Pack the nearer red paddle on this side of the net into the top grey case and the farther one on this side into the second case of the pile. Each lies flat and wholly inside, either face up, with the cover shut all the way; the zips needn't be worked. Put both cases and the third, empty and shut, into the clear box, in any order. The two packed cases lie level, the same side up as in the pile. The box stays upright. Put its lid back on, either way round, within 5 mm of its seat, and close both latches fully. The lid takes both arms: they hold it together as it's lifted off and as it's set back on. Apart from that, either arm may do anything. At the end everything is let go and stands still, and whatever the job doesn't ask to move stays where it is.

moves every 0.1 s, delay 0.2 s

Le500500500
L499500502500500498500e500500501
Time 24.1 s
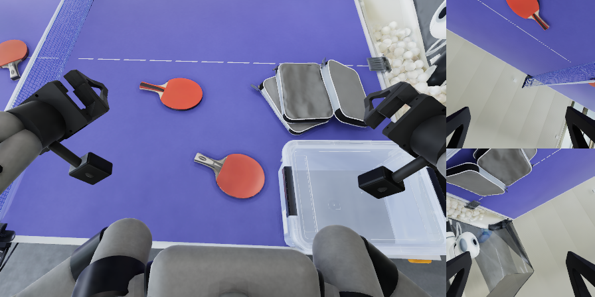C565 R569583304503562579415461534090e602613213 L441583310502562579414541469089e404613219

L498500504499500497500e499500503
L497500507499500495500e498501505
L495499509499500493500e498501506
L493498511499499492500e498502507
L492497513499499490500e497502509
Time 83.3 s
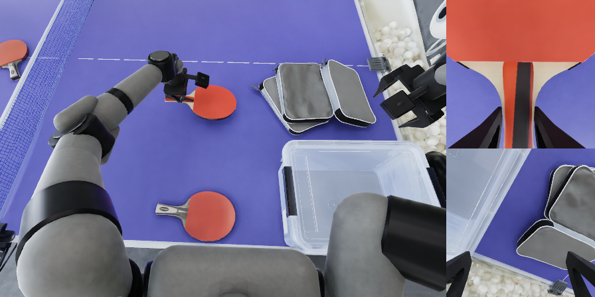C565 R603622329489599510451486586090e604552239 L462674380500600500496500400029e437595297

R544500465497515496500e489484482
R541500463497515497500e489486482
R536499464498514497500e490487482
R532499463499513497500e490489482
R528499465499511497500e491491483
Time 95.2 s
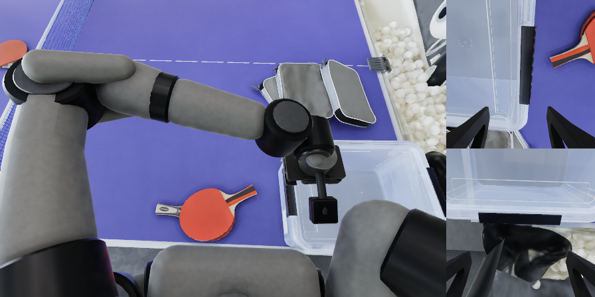C565 R637626287500600500497500600090e593539221 L545627289509600500400509499053e451558294

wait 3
R501507498500500500479 L504510498500501500484
R502515495500501500479 L509521496500501500484
R502520493500501500467 L512528496500501500472
R502521493499501500479 L513528499500501499483
R502520495500500500467 L512526499500501498473
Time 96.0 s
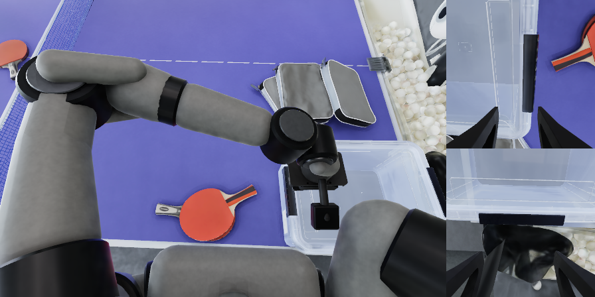C565 R638629286500600501498499600061e594539222 L547631286508600500400508500032e454560295

R502520495500501500480 L511527499500501499483
R502521494500501500467 L508525500500500499495
R502520495500501500479 L506521501
R501514497499500500492 L503514502
R502512499 L502511504
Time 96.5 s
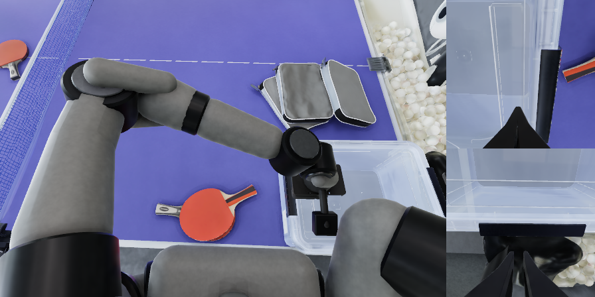C565 R638638283500600501499499600005e595541223 L551642284508600499400508502000e460565297

R502512500 L501511504
R501513500 L500512503
R500512499 L501509503
R501510499 L501508503
R501506499 L501506504
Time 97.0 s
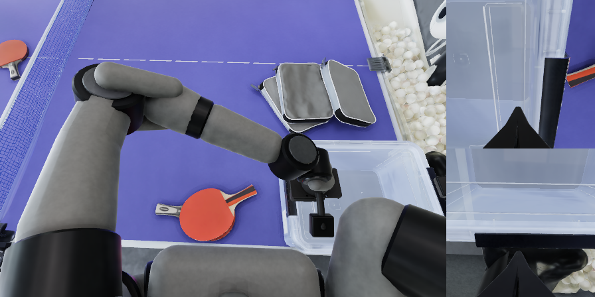C565 R639644283500600500499500600000e597543225 L551647284508600499400508502000e462567298

R501505499 L500507504
R501506500 L501508504
R501508500 L501509503
R501509500 L501509503
R501506499 L500507503
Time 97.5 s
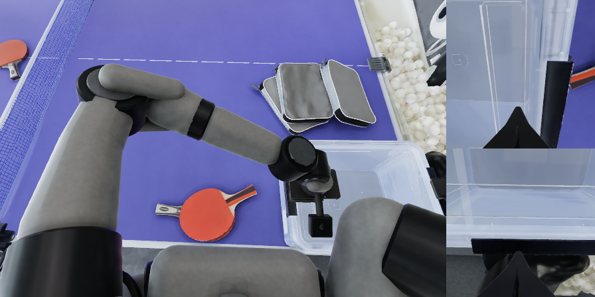C565 R639646283500600500499500600000e597544226 L551649284508600499400508501000e462568298

R500504499 L500505504
R500504499 L500505503
R500504499 L500505504
R500504499 L500505503
R500504499 L499505503
R500504499 L499504503
R500504499 L498504503
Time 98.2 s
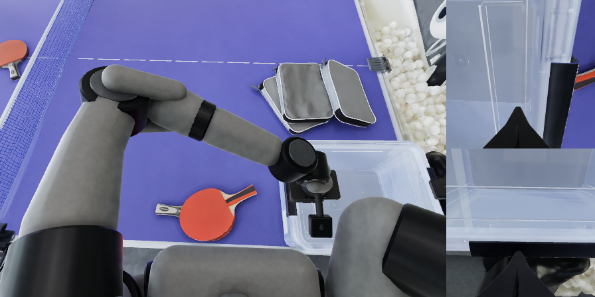C565 R639647283500600501499499600000e598545226 L552650284509600499400509502000e463569298

R500503499 L498504503
R500503499 L498504502
R500503499 L498504502
R500503499 L498504503
R500503499 L498504503
R500503499 L498504503
R500503499 L498504503
R501504499 L498504503
R502505499 L498504503
R505504499 L498504502
R506504499 L498504502
R506504499 L497504502
R503505499 L497504502
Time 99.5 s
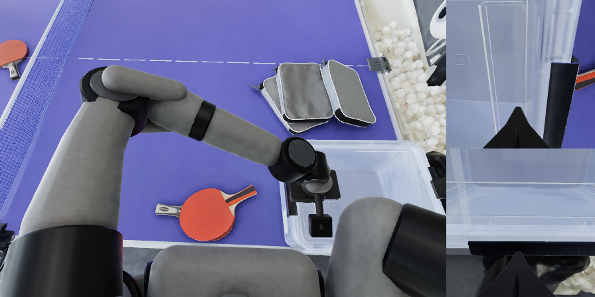C565 R641647283501600501500499600000e598545227 L552650285510600499400510502000e463569298

R501505499 L497504502
R500504499 L497503502
R500504499 L498503502
R501505499 L498504502
R501505499 L498504502
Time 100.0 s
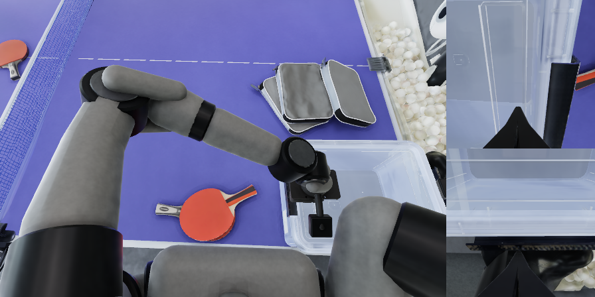C565 R644647283502600501500499600000e599546228 L552650285510600499400510502000e463569298

R501505500 L497504502
R500505500 L497503502
R500505500 L497504502
R499505501 L498504502
R499505501 L498503502
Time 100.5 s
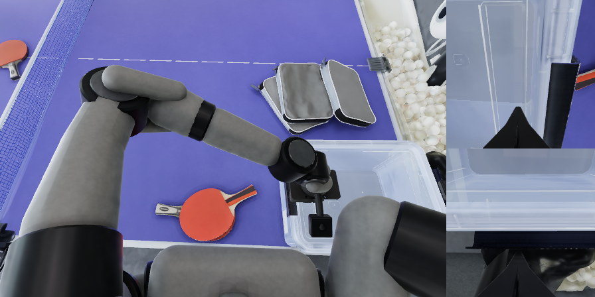C565 R647649282502600500501500600000e600548229 L552650285510600499400510502000e463569298

R502504501 L497504502
R505503502 L497504502
R504482499500499502514 L497504502
R502460496501500502506 L498503502
R494460486501501503510 L498503502
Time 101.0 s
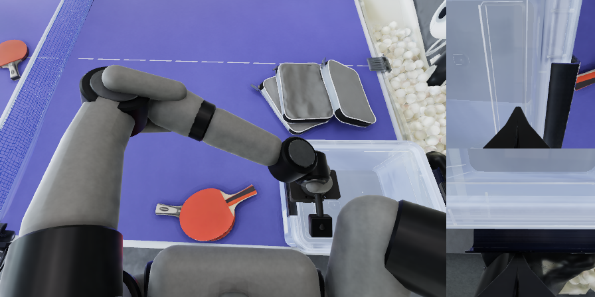C565 R648651282500600499500501600001e601549230 L552650285510600499400510502000e463569298

R486472477501500505500 L497504502
R481488478499499506505 L497504502
R479491480500500506511 L497503502
R476490479501500507510 L498503502
R479490477501500506506 L498504502
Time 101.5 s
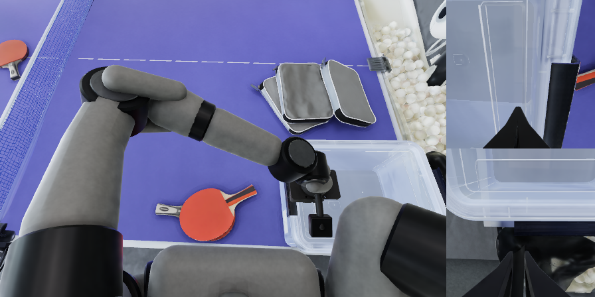C565 R644640273493600499500501600013e596543225 L552650285510600499400510502000e463569298

R480489480501500505511 L497504502
R478489480501499506511 L497504502
R479490480501500506506 L498503502
R489492490502500504500 L497504502
R489494493502499503510 L497504502
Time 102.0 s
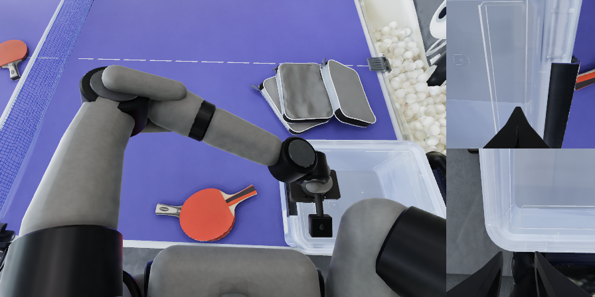C565 R633637261483599498500502600030e591538219 L552650285510600499400510502000e463569298

R489494493501500503510 L497504502
R488494491501500503507 L498504502
R491494492501499503500 L498503502
R491496494501499503500 L497503502
R493496497 L497504502
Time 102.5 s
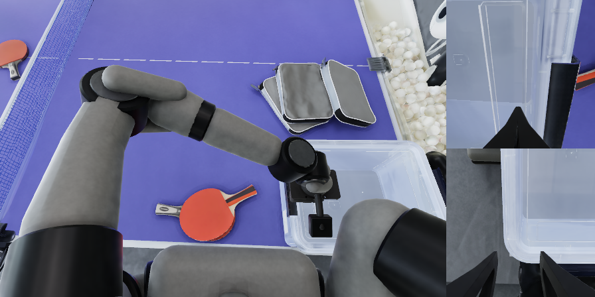C565 R628635256478598499500501600040e587536217 L552650285510600499400510502000e463569298

R494495497 L498504502
R494495496501499502500 L498504502
R494496495 L497504502
R495497497 L497503502
R497496499 L497504502
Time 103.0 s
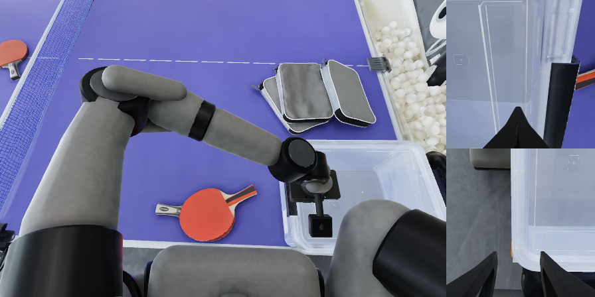C565 R625634253475597500500500600040e586535215 L552650285510600499400510502000e463569298

R497497501 L498504502
R498498501 L498504502
R499498501 L497504502
R499498501 L497503502
R499498501 L497504502
L498504502
L498503502
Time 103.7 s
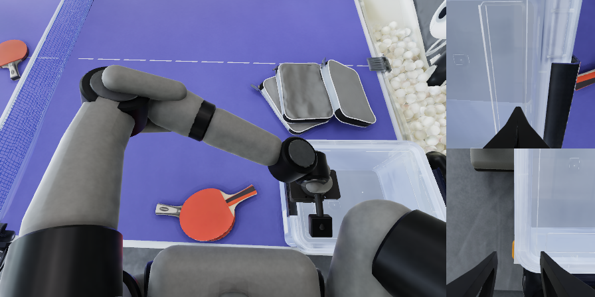C565 R624634253475597500500500600040e586535215 L552650285510600499400510502000e463569298

L497504502
L497504502
L498504502
L497503502
L497503502
R499513501 L497504502
R498523502 L498504501
R498527502 L498504501
R499522504 L497504502
R501514501 L497504502
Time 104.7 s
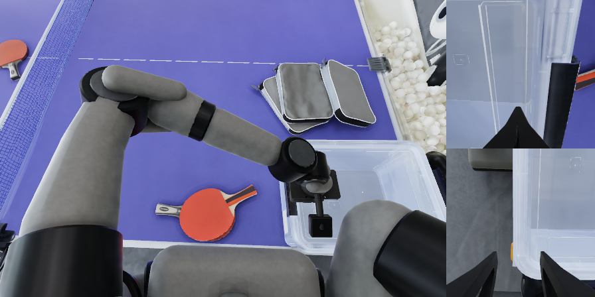C565 R623639253475597501499499600040e587536215 L552650285510600499400510502000e463569298

R501512499 L497503502
R502512499 L498503502
R502513499 L498504502
R502511499 L498504502
R503509498 L497504502
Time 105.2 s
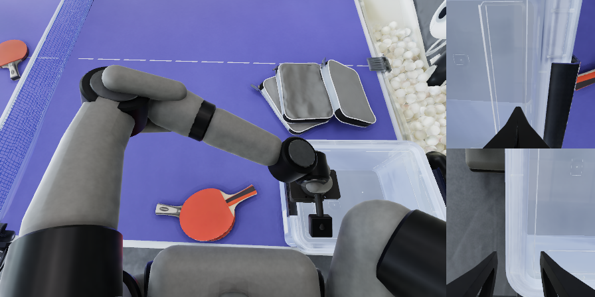C565 R622645255474597501499499600040e590539217 L552650285510600499400510502000e463569298

R503509498 L497504502
R504509498 L497504502
R504508498 L497504502
R503506498499501500461 L498503502
R503504498499501500461 L498503502
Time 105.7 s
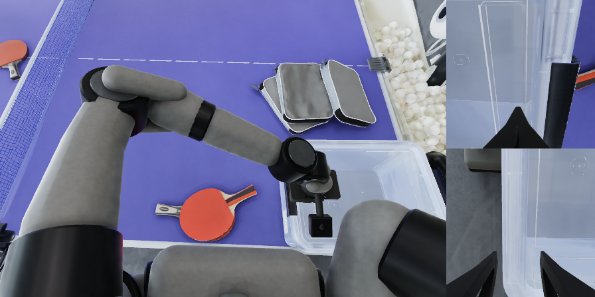C565 R622648255474596501499498600040e591540218 L552650285510600499400510502000e463569298

R502502498499501500475 L497504501
R502502499499501500483 L497504501
R502502499499501499484 L497504501
R502502499499500499484 L497504501
R502502499500500499484 L497504501
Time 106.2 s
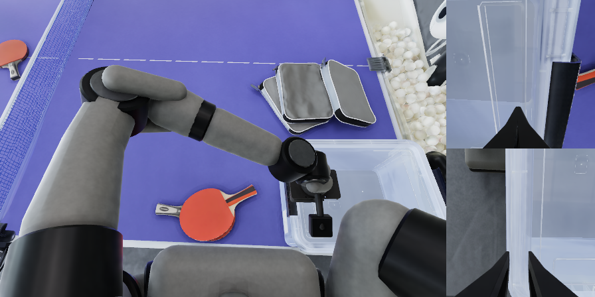C565 R623649254474596501499499600017e592541218 L552650285510600500401510502000e462569298

R501502500 L497504501
R501501500 L497504502
R501502499 L497504501
R501502499 L497504501
L497504501
R501501499 L497504501
L497504501
R501501499 L497504501
L497504501
L497504501
R501501499 L497504502
L497504502
R501501499 L497504501
L496499501
R501501499 L495494501
R501501499 L492494500
R501502499 L488496500
R501502499 L489497499
R501502499 L490498499
R501502499 L492497499
R501502499 L491496500
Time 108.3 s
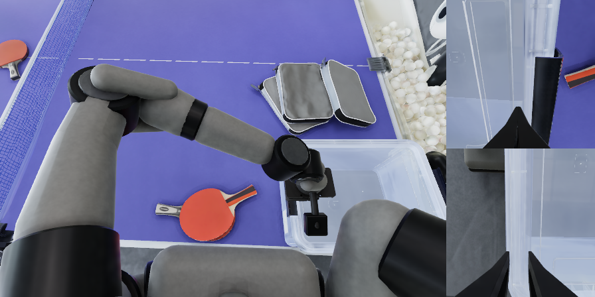C565 R623649254474597501499499600017e592541218 L549649285510600500400510500000e459568298

R501502499 L490496500
R502502499 L489496501
R502502499 L490497499
R502502499 L490497497
R502502499 L489498497
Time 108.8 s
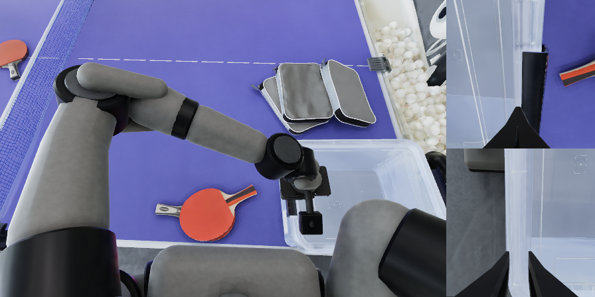C565 R623649254474596501499499600017e592541218 L546647286510599500401510500000e455567297

R502502499 L488499498
R502502499 L488500498
R502502499 L489501498
R502502499 L491501498
R502502499 L492501498
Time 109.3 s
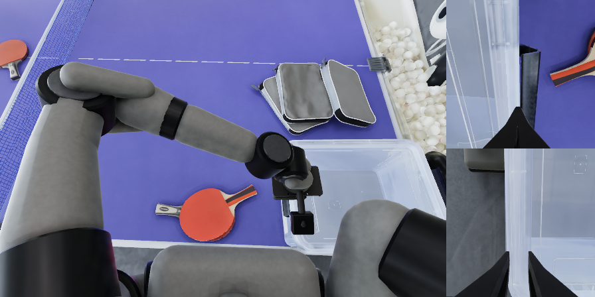C565 R623649255474596501499499600017e592541218 L541647286509600499400509500000e452566296

R502502499 L496498499
R502502499 L499495499
R502502499 L506480501501502502515
R502502499 L510466502500502504515
R502502499 L518464506500501505538
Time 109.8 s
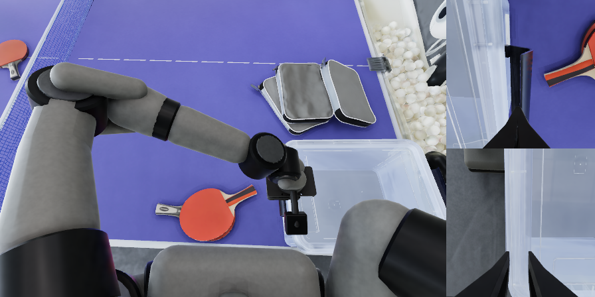C565 R623649255474596501499499600017e592541218 L539647286508600499400508500001e450565295

R502502499 L520474505500501507527
R502502499 L513487502500501505515
R502502499 L506493498
R502502499 L499498498
R502502499 L498499498
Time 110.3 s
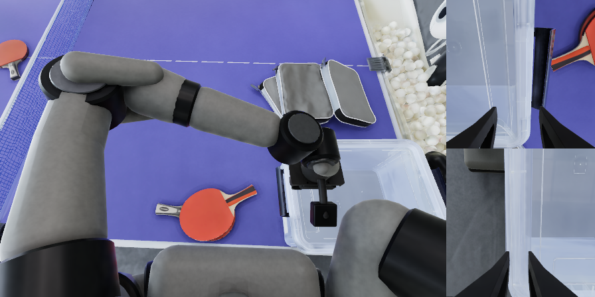C565 R623649255474596501499499600017e592541218 L547635288502600501400502500039e457561296

R502502499 L498499498
R502502499 L498499498
R502502499 L499499499
R502502499
R502502499
R502502499
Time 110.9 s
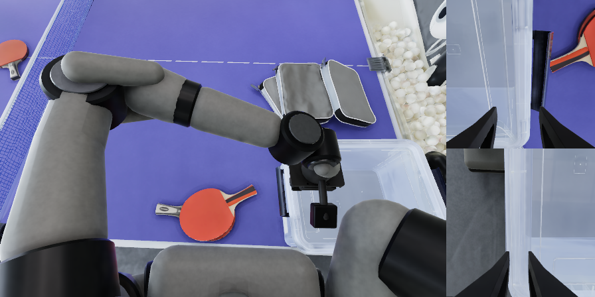C565 R623649255474596501499499600017e592541218 L546635287501600500400501501039e458561296

R502502499
R502502499
R502502499
R502502499 L499512501
R502502499 L499521501
R502502498 L500525502
R502502499 L504519502500499498500
R502502498 L504512502
R502502499 L504511502
R502502499 L504510502
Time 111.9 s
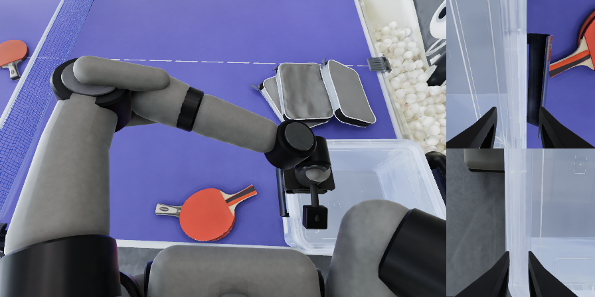C565 R623649255474596501499499600017e592541218 L544643288499600499400499501039e458564297

R502502499 L503511502
R502502499 L503509502
R502502499 L504509503
R502502499 L504509503
R502502499 L504508503
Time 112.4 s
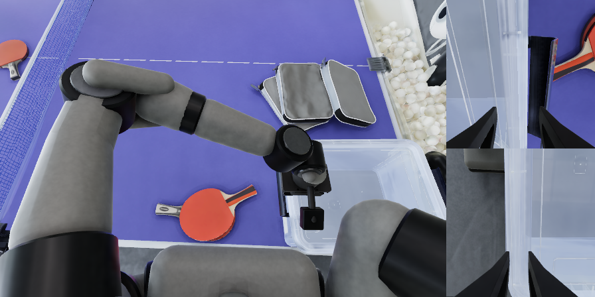C565 R623649255474596501499499600017e592541218 L545647288499600499400499501039e459566297

R502502499 L503505502502499499461
R502502498 L503503502502499499461
R502502499 L503501502501499499476
R502502499 L502502501501500499482
R502502499 L502502502501500499484
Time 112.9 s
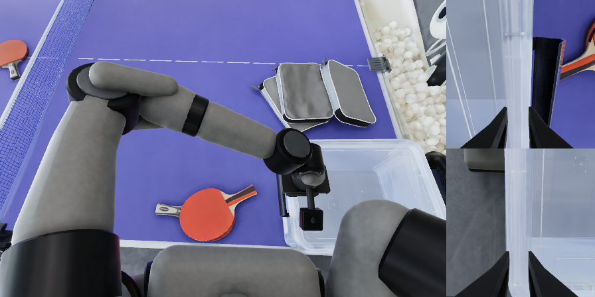C565 R623649255474596501499499600017e592541218 L545649288499600499400499500018e460567298

R502502498 L502501502501500499484
R502502498 L501501502501500499484
R502502498 L501501501
R501501498
R501501498
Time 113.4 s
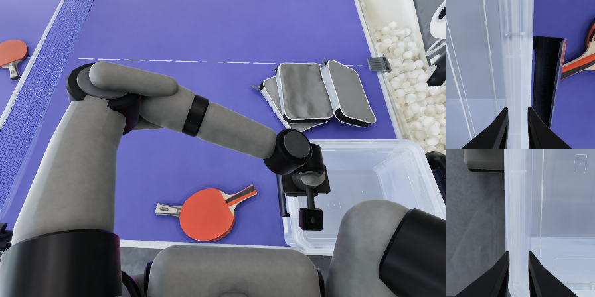C565 R623649255474596501499498600017e592540218 L545649288500600500400500501017e460567298

R501501498
R501501498
R501501498
R501501498
R501501498
R501501498
R501501498
R501501498
R501501498
R501501498
R501488498 L500487500
R501474498 L500473500
R493467504499499500490 L490466501499498501490
R485468511500498500490 L479467505500497501490
R474482517500496500490 L468481507500496501490
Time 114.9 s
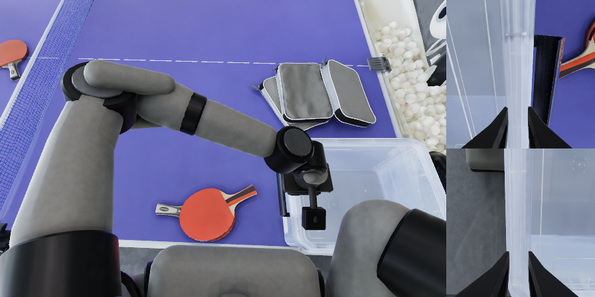C565 R623644255474597500499500600017e590539217 L545644288501600500400501500018e458565297

R471492520500495500490 L465491508500495501490
R471497520500495500490 L464496508499495500490
R470498521500495500490 L465496508499495500490
R471497521500495499490 L465497509500495500490
R471497522501495499490 L466497509500495500490
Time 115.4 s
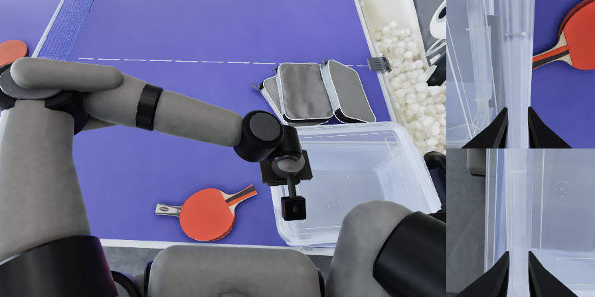C565 R610638264474596498492500600017e586535214 L531639292500600500400500492018e444560291

R470497521501495500490 L466496508500495500490
R470497522500495500490 L465496508500494500490e476485474
R470497522500495500490 L465497509501494500490e478484472
R470498521500495500490 L465496507500495500490
R469498519500494500490 L465496506500495500490
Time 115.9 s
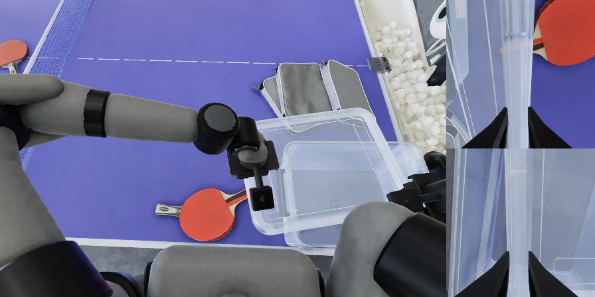C565 R596638275475597496484500599017e586535215 L514639296500600500401500484018e430556282

R470498520501494500490 L465496506500494500490
R469498519500495500490 L465496505500494500490
R468497518500495500490e514514502 L465497504500494500490e487487468
R468498517500495500490e515516503 L465497504501494500490e489487467
R466497519501494500490 L466495504501495500490
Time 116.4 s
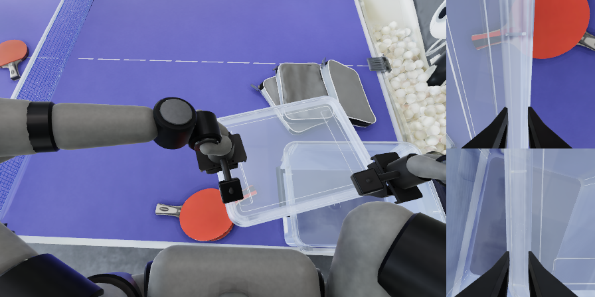C565 R581638286475597493475500597017e591538218 L497639299500600499403500475018e419552269

R467497519502494499490 L465495503501494500490
R467498517501494500490 L465496501500495500490
R467498516500494500490 L465496500500494500490
R465498515500494500490e516523519 L465497500500494500490
R465499514500494500490e514525521 L465497499500495500490
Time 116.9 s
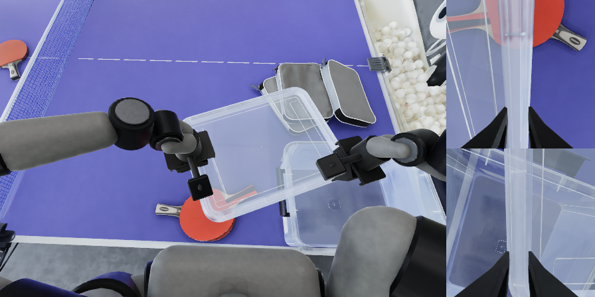C565 R565638295476597491466500594017e598545223 L480638300500600500406500466019e413549254

R463497516501493500490 L465496500500494500490
R464496518502493500490 L466495501501494499490
R465498516502494500490 L466497499501494499490
R479498510501496500490 L479497500500497500490
R478500508501496500490 L479498499500497500490
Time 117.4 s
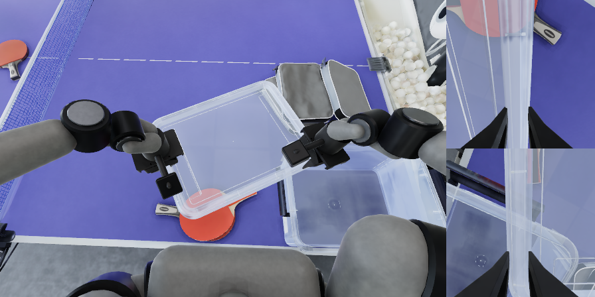C565 R548638302477597489458500591017e605557235 L463638300500600500409500458018e410549241

R472501510501495499490 L474499497500496500490
R464501513501494500490e492513535 L467501496500494499490
R464502512501494500490e488507535 L467502495500494499490
R464499514503493500490 L467501496501494499490
R464500513503493500490 L467501496501494500490
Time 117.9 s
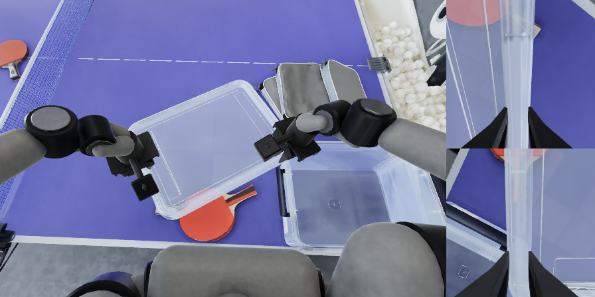C565 R534640306477596486451502587018e605566250 L450640299500600498413499451018e409550232

R464505507501493500490 L468505492501494500490
R463508505501494500490e482510533 L468507490500494500490
R464508504501494500490e480507531 L469507490500495500490
R465508505501494500490 L470507491501495499490
R464508504501494500490 L469509490501494499490
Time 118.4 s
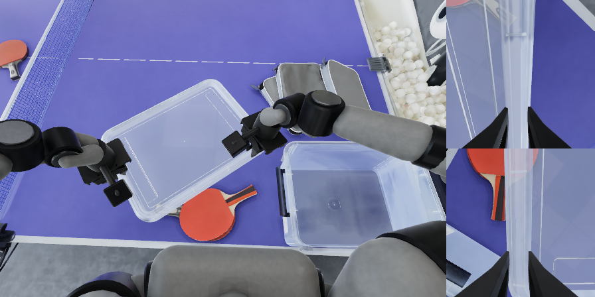C565 R515644311479596484443501582017e597573268 L432644295500600499418499443017e409551223

R465511501501494500490 L470510487500494499490
R465512500500494500490 L471511487500495499490
R465512500500494500490 L471511487500495500490
R465512500500494500490 L471511487500495500490
R465513499501494500490 L472511486500495499490
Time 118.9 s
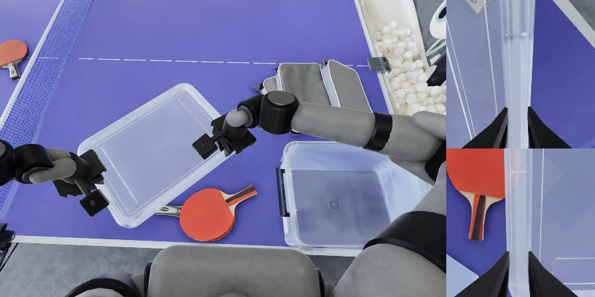C565 R500648314480597484436499577017e588579280 L418649291500600501423500436017e409552219

R464512498501494500490 L471511486500495499490
R467512498500494500490 L473511486500495499490
R467512498500494500490 L474511486500495500490
R466512497500494500490 L473511485500495500490
R468511497500495500490 L475510486500495499490
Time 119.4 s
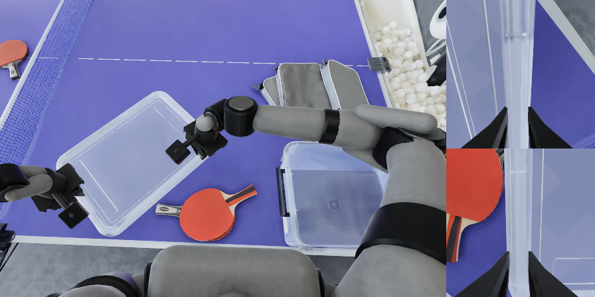C565 R483655314481597482430499572017e574587290 L404656284500600501428500430018e409553218

R468511496501495500490 L475510486500495499490
R467513496501495500490 L474511485500495499490
R470512496500495500490 L477510486500495499490
R470511496500495500490 L477510486500495500490
R469512496501495500490 L476511486501495500490
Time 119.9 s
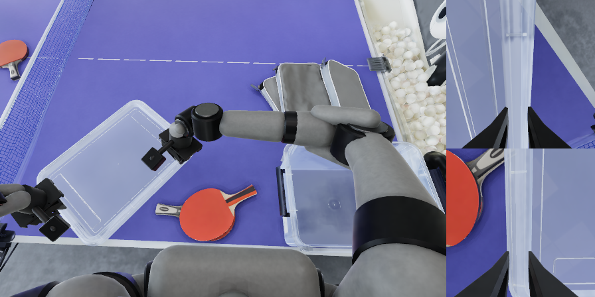C565 R466661312483597481425499566017e560594296 L390662277500600500434500424017e408553220

R472511496501495500490 L478510487501496500490
R472511496500495500490 L478511487500496499490
R469512496500495500490 L477512487500495499490
R472512496501496500490 L478511488500496500490
R472514495501496500490 L480514487500496500490
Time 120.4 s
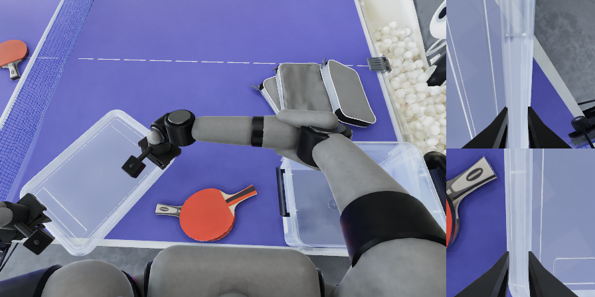C565 R450668311484597479420500560018e544599297 L377669269501600501441501420018e407555226

R470516496501495500490 L477516487500495500490
R479512498500497500490 L484512491500496500490
R486516498500498500490 L490517494
R490521500 L493522497
R493518501501499500490 L495518498500498500490
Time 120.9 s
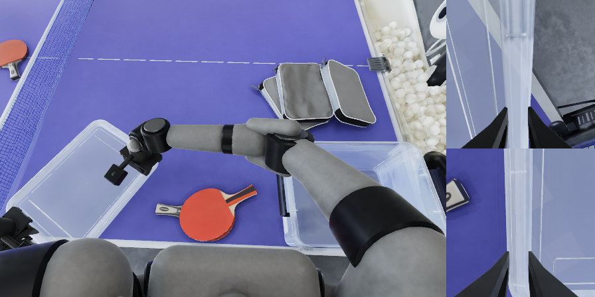C565 R439675308486596478417500555017e531603296 L368675263500600500445500417018e405558233

R497515501 L500516499
R499515504 L500515502
R499515504 L500515503
R500513504 L500512502
R500508504 L500507504
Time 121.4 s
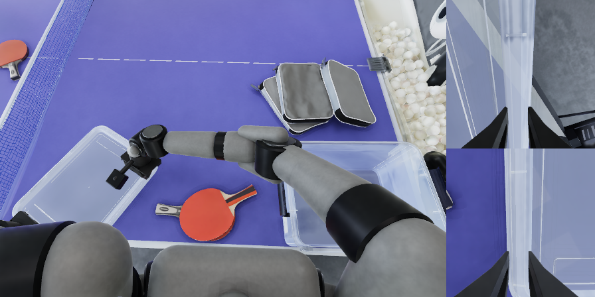C565 R437684308487596477416501554017e527607294 L366684261500600500445500416018e403563241

R500506504 L499506504
R499506505 L499506504
R499507505 L499507503
R500506505 L500505503
R500506504 L500505503
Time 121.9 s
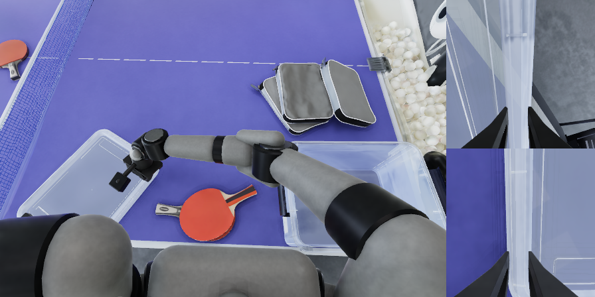C565 R437688307487596477416501554017e526609293 L366689261500600500446500416018e403567245

R501507504 L500506503
R501505504 L501505503
R502503503 L501502502
R503502503 L502501502
R502502503 L502501502
